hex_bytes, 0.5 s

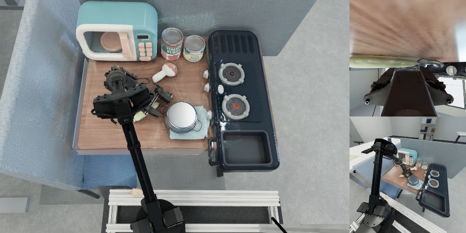R 1 702 320, 80 42 -43, 47 0 88, 44. Camera 732, 5 92 38, 100 -5 0

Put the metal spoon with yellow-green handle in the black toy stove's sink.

7AD8127218D78A49451C9
